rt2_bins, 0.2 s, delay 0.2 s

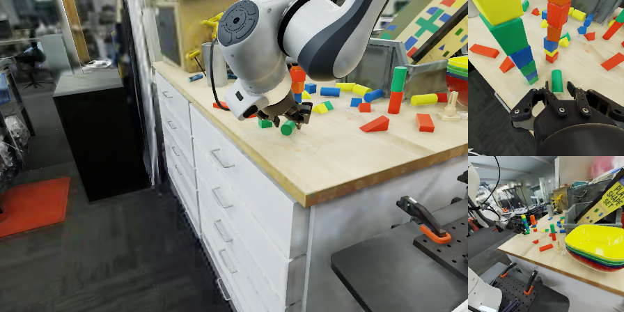R 482 183 28, 44 -56 -71, -77 -63 2, 52. Camera -91 565 300, 82 -33 -46, -40 -91 -6

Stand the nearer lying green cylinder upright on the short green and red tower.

0 128 128 128 128 128 128 105
